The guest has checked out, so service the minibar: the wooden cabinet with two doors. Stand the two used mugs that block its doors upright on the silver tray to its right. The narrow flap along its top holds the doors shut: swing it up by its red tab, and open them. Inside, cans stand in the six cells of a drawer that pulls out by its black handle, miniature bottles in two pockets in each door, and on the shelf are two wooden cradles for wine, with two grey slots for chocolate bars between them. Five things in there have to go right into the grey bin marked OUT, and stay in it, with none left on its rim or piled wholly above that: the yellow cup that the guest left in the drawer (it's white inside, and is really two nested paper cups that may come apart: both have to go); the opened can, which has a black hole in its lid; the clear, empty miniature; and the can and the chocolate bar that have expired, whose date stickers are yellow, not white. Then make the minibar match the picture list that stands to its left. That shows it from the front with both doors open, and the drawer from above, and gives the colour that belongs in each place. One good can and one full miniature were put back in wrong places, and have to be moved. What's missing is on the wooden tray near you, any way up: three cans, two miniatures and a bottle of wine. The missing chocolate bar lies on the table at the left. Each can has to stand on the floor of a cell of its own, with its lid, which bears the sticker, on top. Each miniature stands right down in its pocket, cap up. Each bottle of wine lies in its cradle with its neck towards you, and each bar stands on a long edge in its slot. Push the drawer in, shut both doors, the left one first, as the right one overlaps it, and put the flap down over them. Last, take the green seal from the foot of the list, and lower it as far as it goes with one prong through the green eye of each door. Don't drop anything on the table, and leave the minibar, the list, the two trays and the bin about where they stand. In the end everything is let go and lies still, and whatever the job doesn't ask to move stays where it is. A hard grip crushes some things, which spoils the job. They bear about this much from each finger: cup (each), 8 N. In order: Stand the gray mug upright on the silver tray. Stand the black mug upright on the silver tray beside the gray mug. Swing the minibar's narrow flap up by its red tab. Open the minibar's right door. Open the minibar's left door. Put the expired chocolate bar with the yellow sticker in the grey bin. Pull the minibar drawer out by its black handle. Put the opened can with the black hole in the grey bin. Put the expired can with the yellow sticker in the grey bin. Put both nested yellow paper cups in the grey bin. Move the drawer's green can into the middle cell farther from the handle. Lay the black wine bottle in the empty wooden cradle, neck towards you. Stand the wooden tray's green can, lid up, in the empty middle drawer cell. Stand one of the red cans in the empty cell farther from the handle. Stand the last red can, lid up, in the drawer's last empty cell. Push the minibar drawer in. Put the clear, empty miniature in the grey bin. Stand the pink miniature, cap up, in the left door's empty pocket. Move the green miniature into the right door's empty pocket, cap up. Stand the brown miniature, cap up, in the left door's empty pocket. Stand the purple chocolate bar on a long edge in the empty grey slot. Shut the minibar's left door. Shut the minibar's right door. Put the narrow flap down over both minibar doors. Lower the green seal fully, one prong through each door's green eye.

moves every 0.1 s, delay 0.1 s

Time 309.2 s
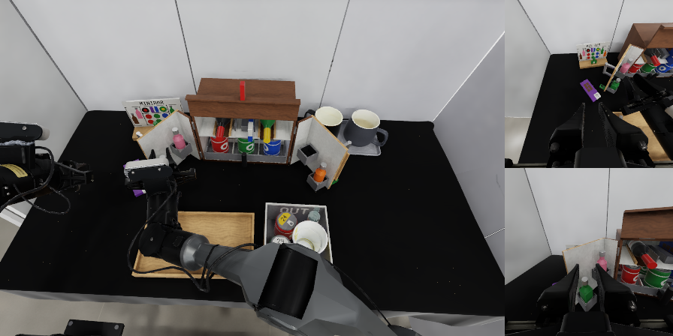C555 R446618350475506597597503525026 L415602327503571570600499496022

R494513494498501496500
R493513493498500496500
R493514493498500496500
R493514493498500496500
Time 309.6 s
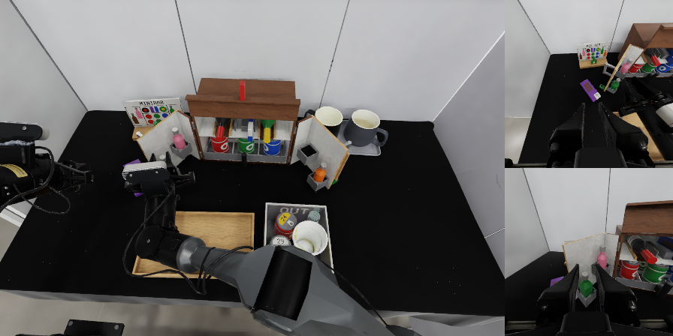C555 R445620349477509597597501523026 L415602327503571570600499496022

R494512494499500497500
R495509495
R495507496
R496505496
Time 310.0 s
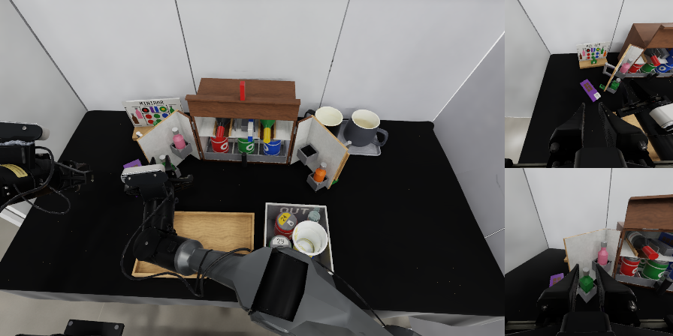C555 R445622348478511597597500523026 L415602327503571570600499496022

R495505496
R496505496
R497503498
hold
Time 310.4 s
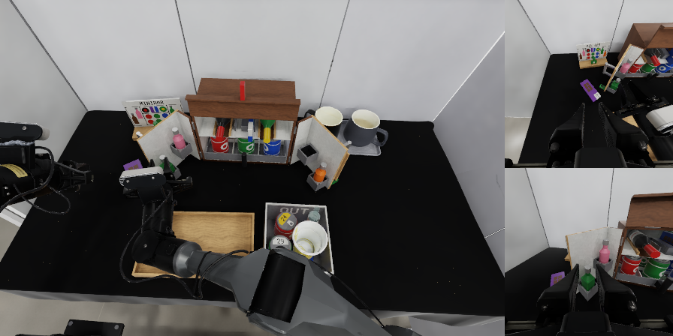C555 R444624347477511597597499523026 L415602327503571570600499496022

hold
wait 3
R499505507500504500500
R498511513500507500500
R498516517499509500500
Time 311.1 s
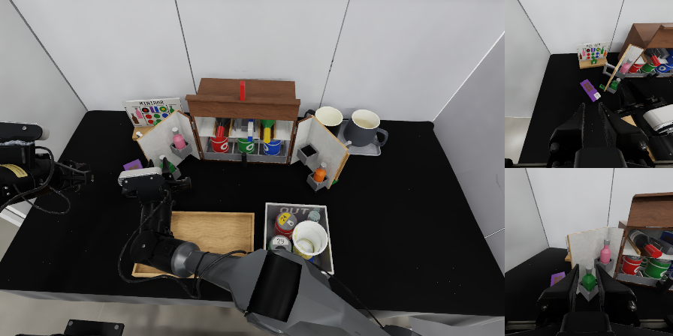C555 R443624348479510597598499522026 L415602327503571570600499496022

R499518519499509499500
R501516519499506499500
R502514518499504499500
R503508513
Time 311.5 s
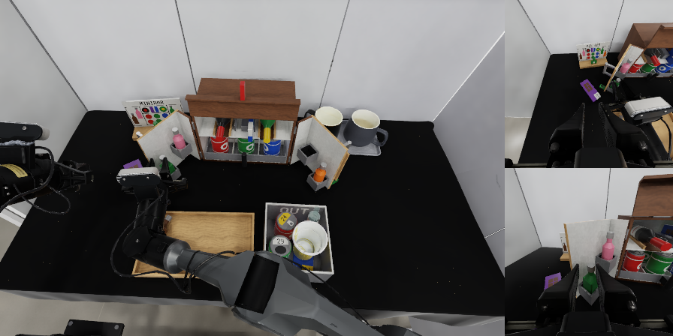C555 R441630353486511598599498514026 L415602327503571570600499496022

R503504508
R502501504500500500495
R502500503500500501495
R502501503500500501492
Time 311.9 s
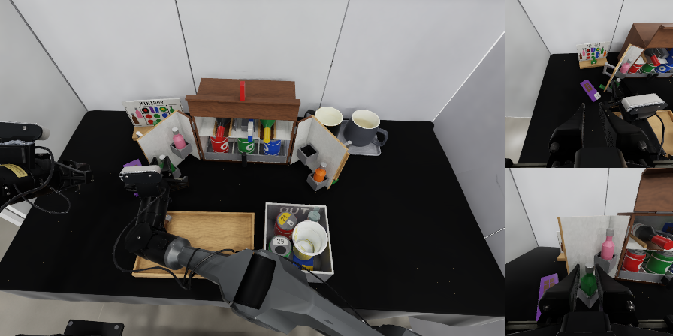C555 R442631354487511599599498513023 L415602327503571570600499496022

R502501503500500500492
R502500503500500500492
R501501502500500500493
R500501501500500500494
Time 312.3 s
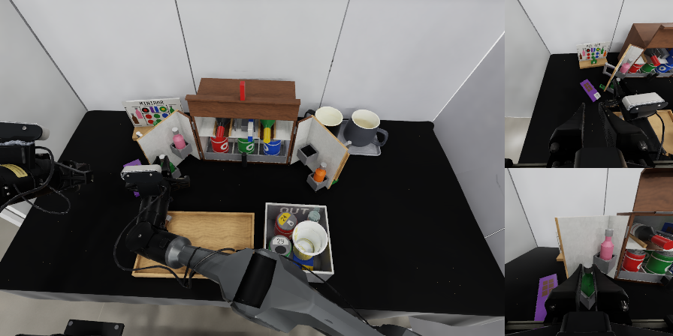C555 R442631355488511599599498512015 L415602327503571570600499496022

R500501500500500500495
R499500500500499500495
R500490500500499500506
R500479500
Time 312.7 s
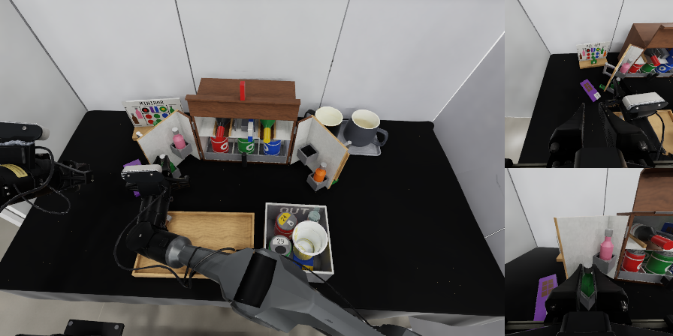C555 R442631355488511599599498513014 L415602327503571570600499496022

R500472500
R500466499
R500472499
R500480499
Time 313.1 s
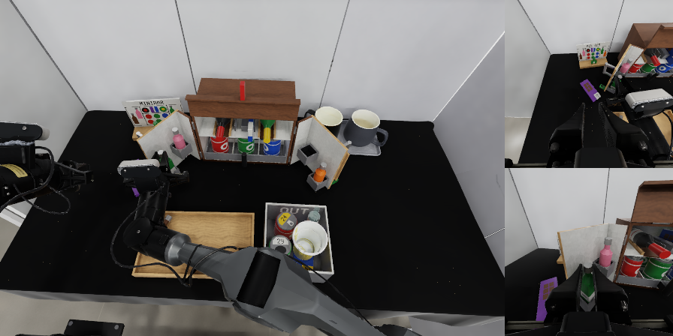C555 R442626355487511599599497513014 L415602327503571570600499496022

R499488499
R499491499
R499491499
R499491499
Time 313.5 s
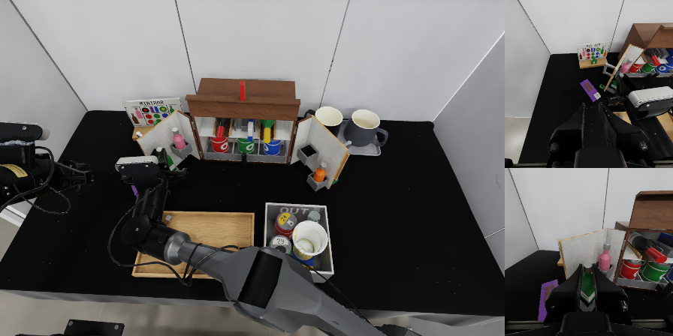C555 R442624355487511599599497513014 L415602327503571570600499496022

R499492499
R499493499
R499496499
hold
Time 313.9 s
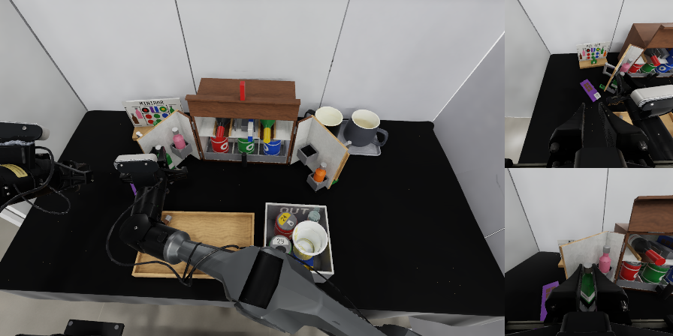C555 R442622355487511599599498513014 L415602327503571570600499496022

hold
hold
R501493501496499503500
R503485503493498506500
R508482505488497511500
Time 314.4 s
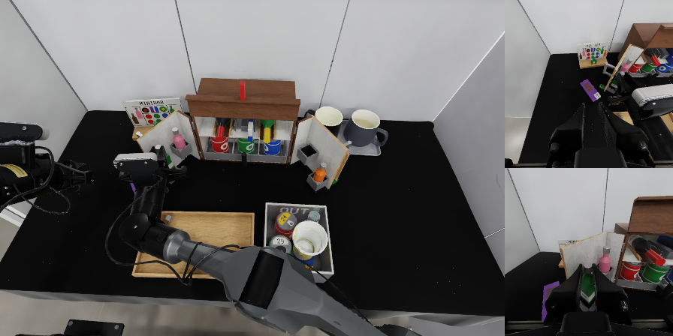C555 R442621355487513598599500514014 L415602327503571570600499496022

R512482508485496514500
R517484508487496513500
R518485506491497510500
R520484502495499507500
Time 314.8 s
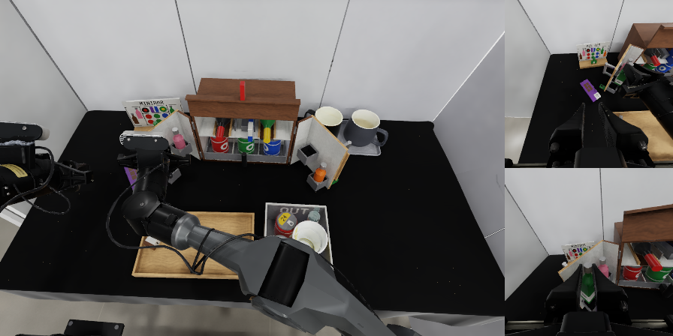C555 R446612357480523595597516516014 L415602327503571570600499496022

R522482500497500506500
R530480500499502503500
R539479501500504501500
R544482504501506499500
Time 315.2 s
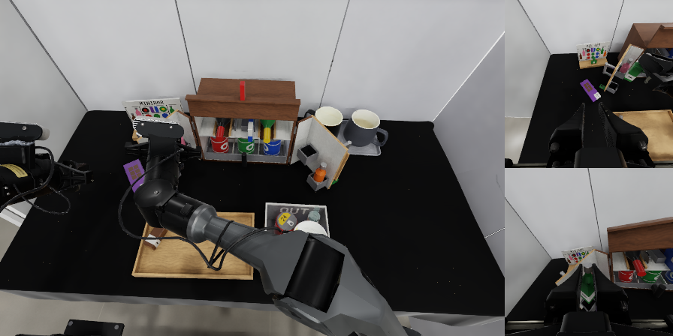C555 R453604356479524595596523516014 L415602327503571570600499496022

R546485506502508498500
R546489506503509496500
R534495505503507497500
R536496504503507496500
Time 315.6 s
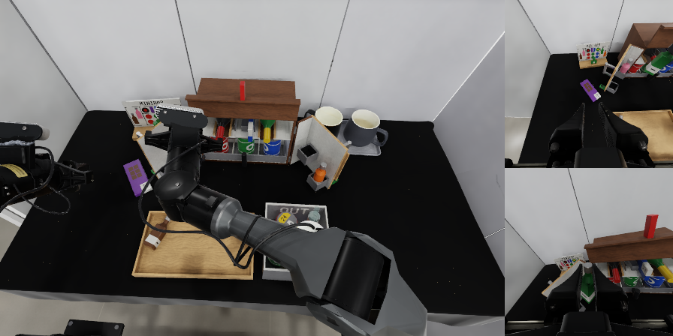C555 R466597357485522596597522510014 L415602327503571570600499496022

R540496504503508496500
R546494504503509495500
R537495504503508497500
R538497504503508497500
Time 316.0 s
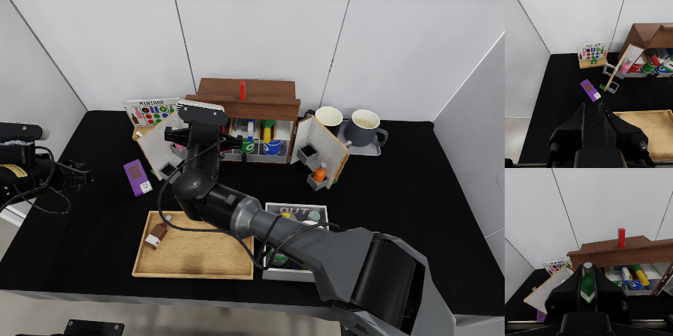C555 R477594357492520598598518505014 L415602327503571570600499496022

R541499502503508496500
R548500502503509495500
R538500502503508496500
R539501502503508496500
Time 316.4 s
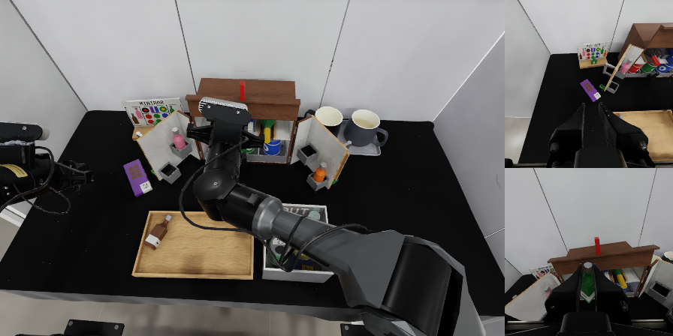C555 R490593357499518598599515498014 L415602327503571570600499496022

R541504502502507495500
R548506502502508494500
R538505502502507496500
R537508502502507496500
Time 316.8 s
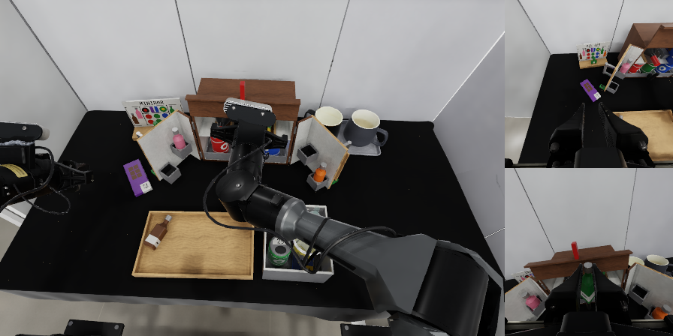C555 R502593357506516599599511492014 L415602327503571570600499496022

R539513502501507495500
R545517502500508494500
R534513502500507495500
R533515502500506496500
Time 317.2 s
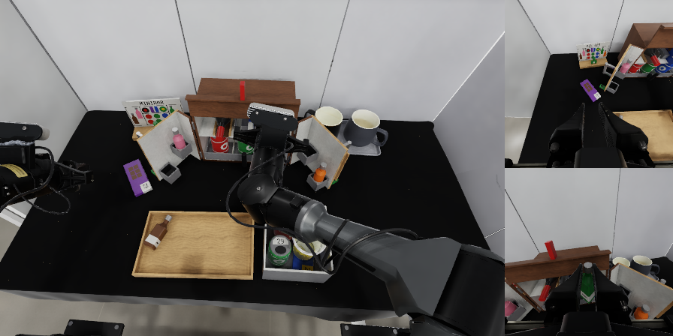C555 R514596357513516598599507486014 L415602327503571570600499496022

R535518502500505496500
R535519502499505496500
R535520504500504496500
R531517505500503496500
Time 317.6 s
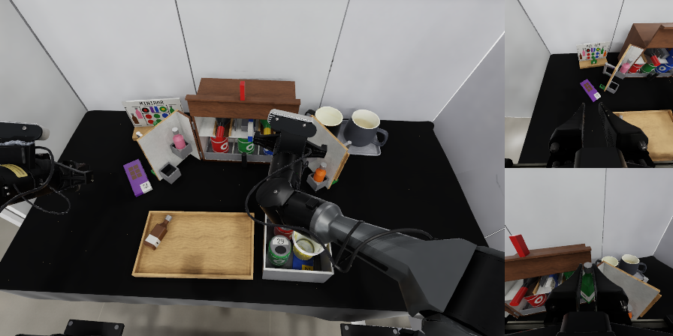C555 R524600358518516597598503481014 L415602327503571570600499496022

R525514504500501497500
R520512506501500497500
R517510508502499497500
R515510508502499497500
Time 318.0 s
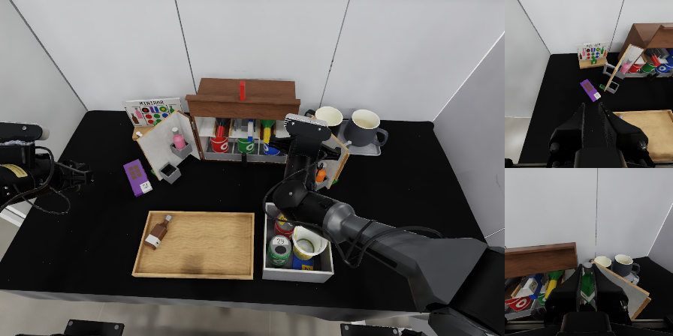C555 R532603359520515597598500480014 L415602327503571570600499496022

R512509506502499497500
R508512504
R505514504
R505516503
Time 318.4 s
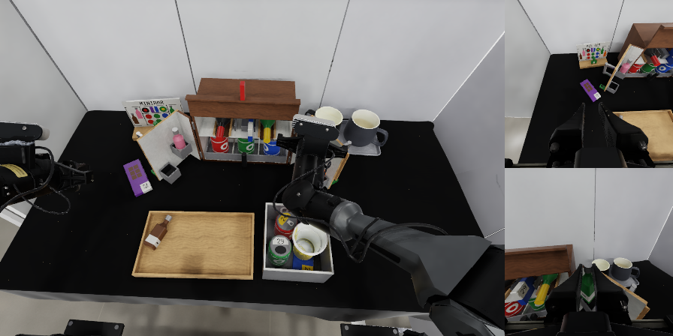C555 R535604361519511598598500481014 L415602327503571570600499496022

R505518503499500498500
R505519503
R505517503
R504513502
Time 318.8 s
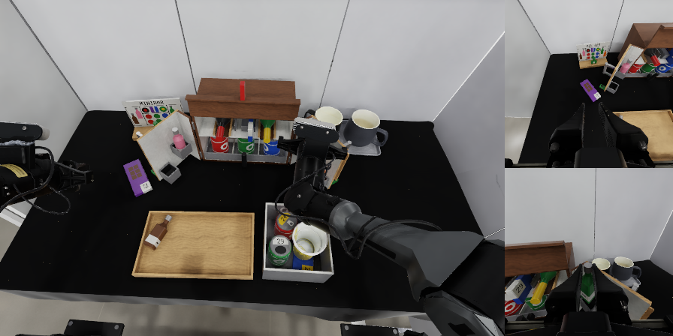C555 R536606362518511598598500482014 L415602327503571570600499496022

R504510501
R504509500
R504509500
R504509500
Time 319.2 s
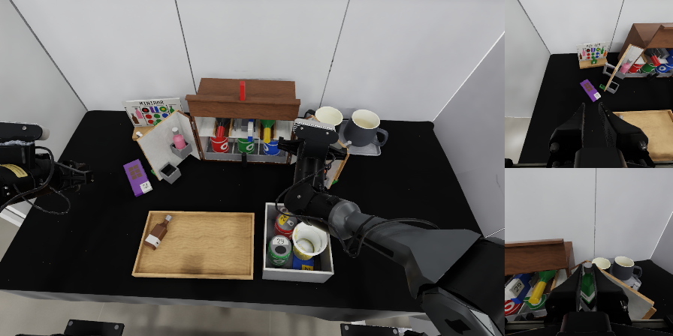C555 R536607362518511598598499482014 L415602327503571570600499496022

R503507500
R503504500
R502501500
hold
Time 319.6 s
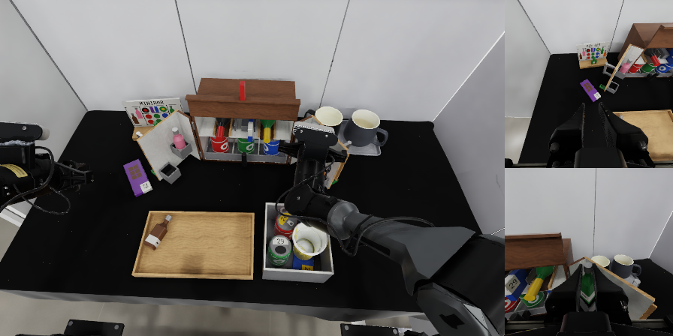C555 R537609362518512598598498482014 L415602327503571570600499496022

hold
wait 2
R500503500
R500507501499499500500
R500511501
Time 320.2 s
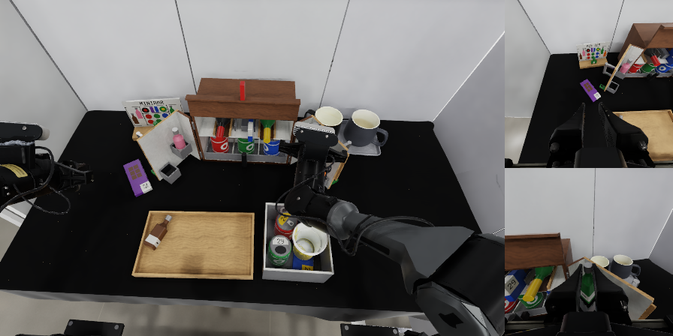C555 R537609362519512598598498481015 L415602327503571570600499496022

R500513501
R499513500
R500511500
R500509500
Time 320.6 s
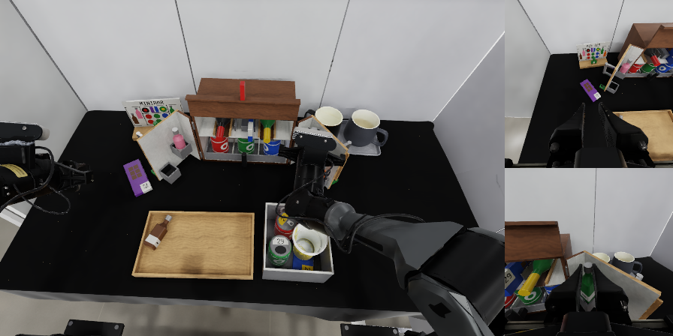C555 R537614363518513598598498482015 L415602327503571570600499496022

R500508500
R500508500
R500508500
R500506500
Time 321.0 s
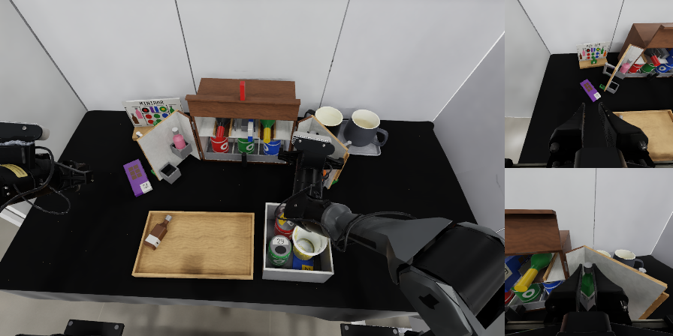C555 R537617362518513598598498482015 L415602327503571570600499496022

R500503500
hold
hold
hold
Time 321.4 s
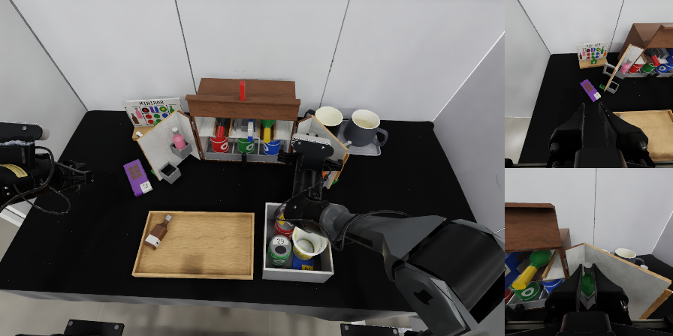C555 R537618363518513598598498482015 L415602327503571570600499496022

R500500500501500501514 L507512500495503500500
L515523501489505500500
R500501500500500500506 L522534500484507500505
R500502500 L526540497480509501505
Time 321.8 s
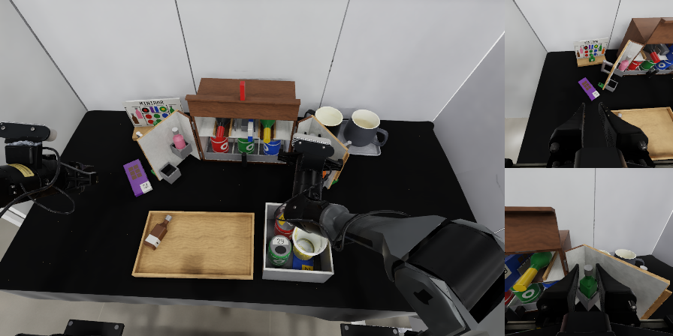C555 R537618363518511598598499482027 L418605327506575566600499493023

R500503500 L520529497485506501500
R498495491 L519528495485506501500
R496487482 L521529495484507502500
R497485482 L517524495487506502500
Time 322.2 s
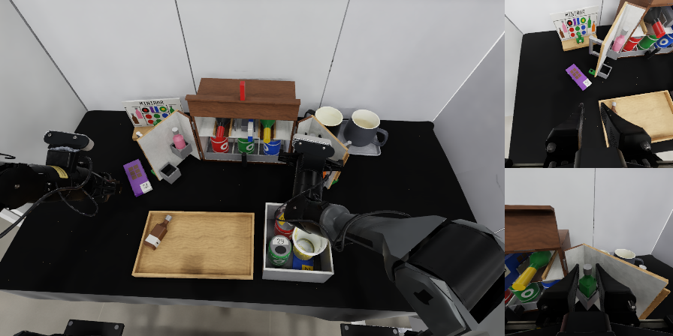C555 R537618362519512598598498482026 L425616326510586551599498484027

R494478486500496504500 L519526492486506502507
R494474490499492507500 L520528490484507503507
R493479493498492507500 L516523491487505503500
R493479498497488508500 L517525489486506504500
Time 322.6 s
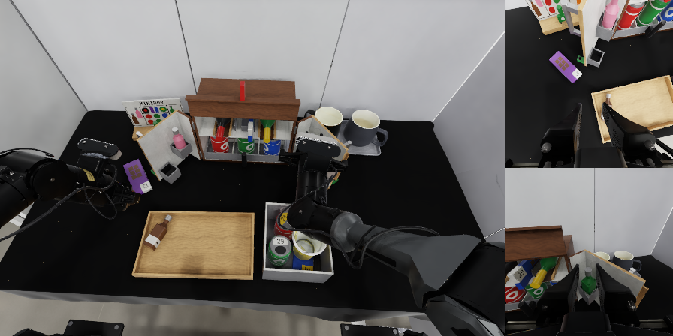C555 R536611357514513598599503485026 L431625323511593536597498477033

R494477502497485509500 L519527486484507505500
R495481502498488508500 L514522488487506504500
R497479499496486508500 L514524485486506505500
R500475497494483508500 L516526482484507506500
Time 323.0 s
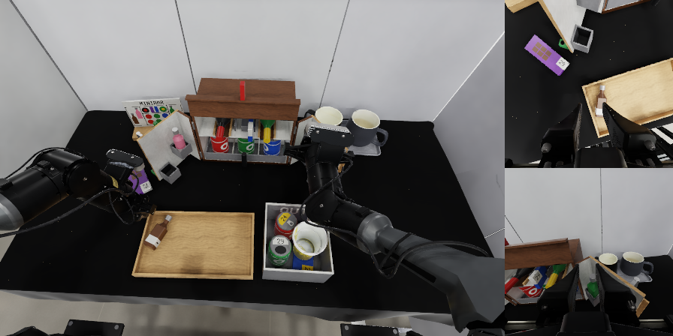C555 R535606358501517599599511497026 L437633319509597521595498470033

R500478497496486506500 L513521485487506505500
R506478490494486504500 L510518485488505505500
R513479483492486502500 L509517485489505506500
R523483476488488499500 L507513488491504505500
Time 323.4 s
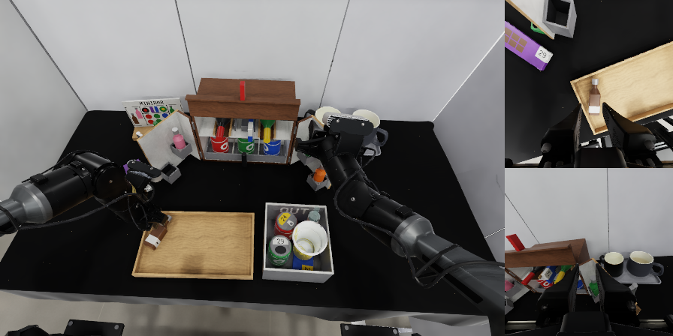C555 R537601356485524596598517511026 L441640315505600508593498463033

R527487472487492497500 L503507493494502503500
R525492473487495495500 L500502498497500502500
R526495473487499495500 L500500499
R529497472487503494500
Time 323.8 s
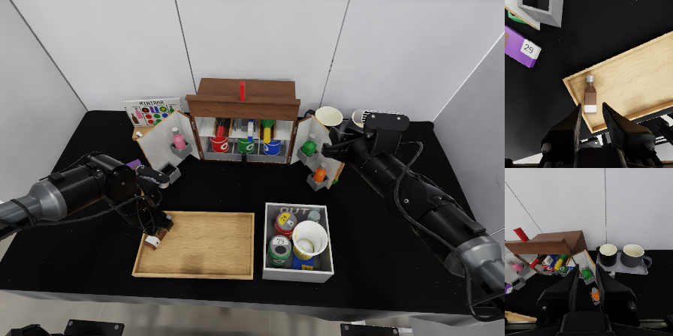C555 R546599348478538590597517516026 L442642313502600503592499461033

R532499472488505493500
R534499471488506493500
R534499470489507494500
R532499471490508495500
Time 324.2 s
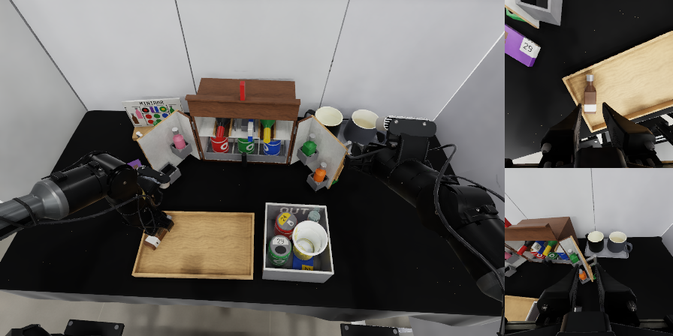C555 R557601338486553584599512509026 L442642312501600502592499461033

R530498472491508495500
R526497475492508496500
R521496478494507497500
R517495482495506497500
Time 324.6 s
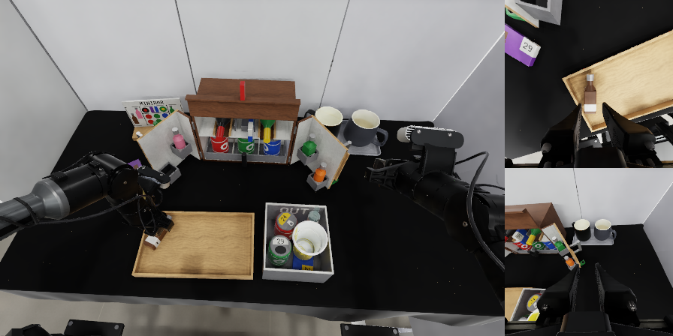C555 R567603329496563577600507499026 L442642312501600501592500461033

R514495486497504498500
R511494488498504498500
R509493490499503499500
R507493491499503499500
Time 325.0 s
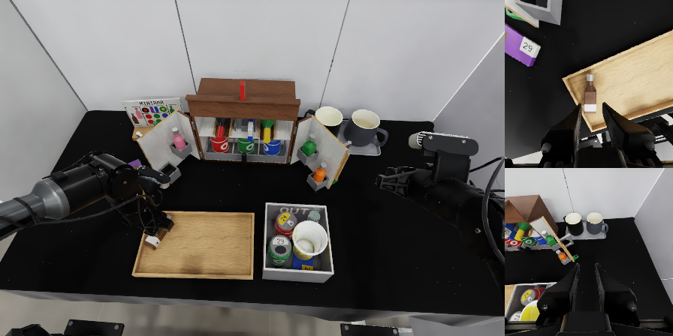C555 R571604325502567574600504494026 L442642312501600501592500461033

R507493492
R506493492499502499500
R506493492499502499500
R504493494
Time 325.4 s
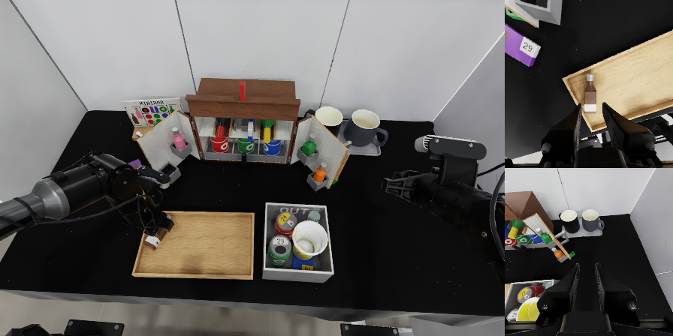C555 R574604322505569572600503491026 L442642312501600501592500461033

R503492496
R501491498
R499491499
R499491499
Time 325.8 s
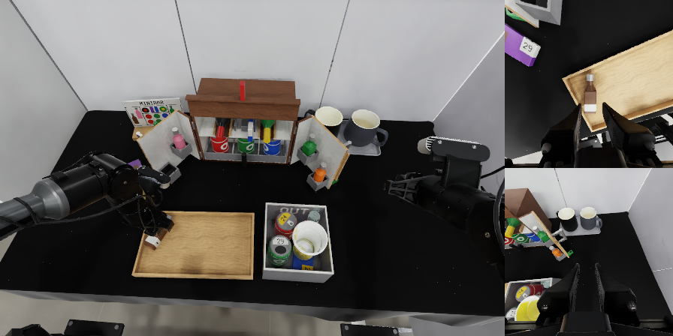C555 R575604321506570571599502489026 L442642312501600501592500461033

R499491499
R499493499
R499496499
hold
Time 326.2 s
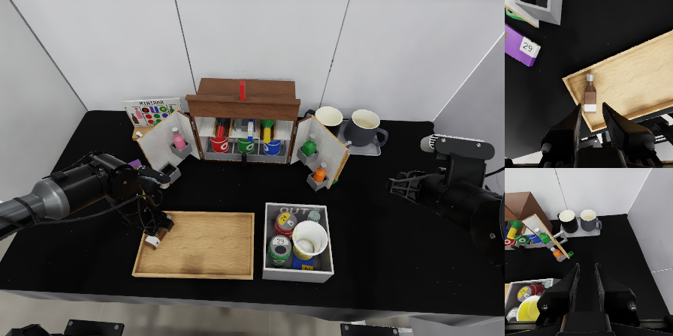C555 R575602321506569572599502489026 L442642312501600501592500461033

hold
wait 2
L500509501500501500500
L500517501
L499524501501502500500
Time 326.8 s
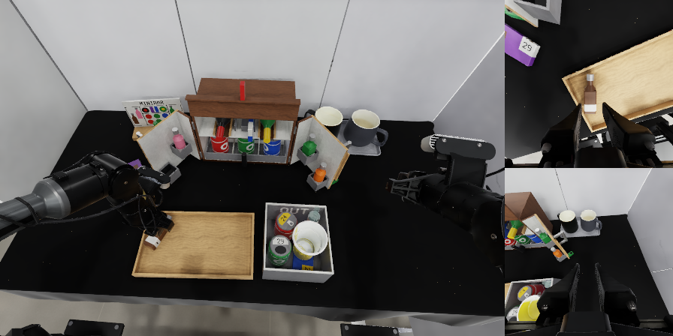C555 R575602321506569572599502490026 L442643312501600501592500461033

L498527501
L498525501
L499522501
L499514501
